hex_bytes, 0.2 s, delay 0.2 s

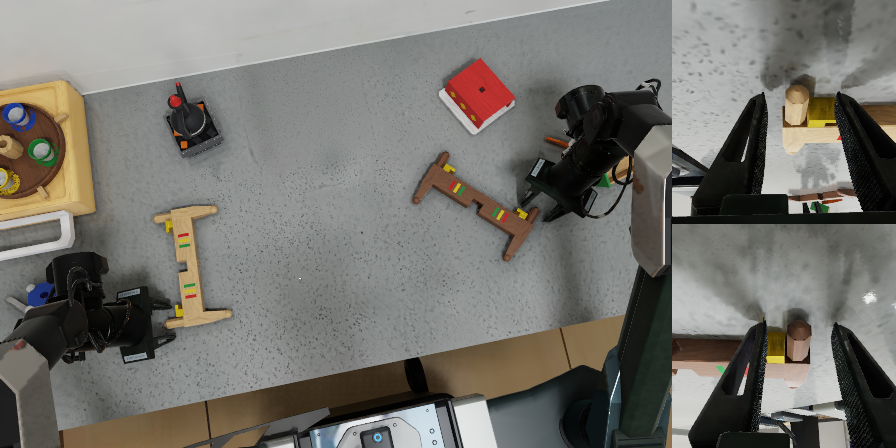R 336 883 212, -19 94 -27, 83 1 -56, 37. L -270 880 24, 34 94 7, -18 -1 98, 40. Camera 902, 0 98 21, 100 0 0

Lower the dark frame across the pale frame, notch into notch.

8008008007F07FC7F7FFF7FB8057FF7D580C7F8FFF
